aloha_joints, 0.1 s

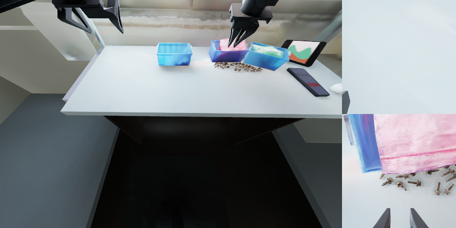R joints -109 35 104 -96 -113 -66 70, 618 -203 99, 19 -3 -98, -15 -99 1, 17. L joints 99 -46 -84 111 80 64 -84, 596 228 150, 47 1 -88, 0 -100 -1, 99. Torso joints 200. Base. Camera 218 24 273, 50 0 -87, 0 -100 0
[1.730, -0.809, -1.467, 1.941, 1.392, 1.123, -1.475, 0.99, -1.901, 0.616, 1.809, -1.669, -1.975, -1.158, 1.222, 0.17, 0.200, 0.000, 0.000, 0.000]

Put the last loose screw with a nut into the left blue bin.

[1.730, -0.809, -1.467, 1.941, 1.392, 1.123, -1.475, 0.99, -1.877, 0.683, 1.809, -1.704, -1.975, -1.176, 1.194, 0.17, 0.200, 0.000, 0.000, 0.001]
